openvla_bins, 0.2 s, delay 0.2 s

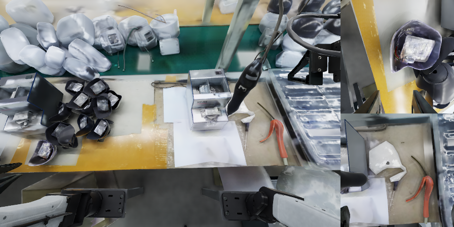R 315 -82 298, 3 0 100, 100 2 -3, 98. L -463 171 414, 16 -3 99, 6 -100 -4, 31. Camera 543, -2 -44 -90

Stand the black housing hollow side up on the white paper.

128 128 128 128 128 128 255 127 130 132 128 128 127 78
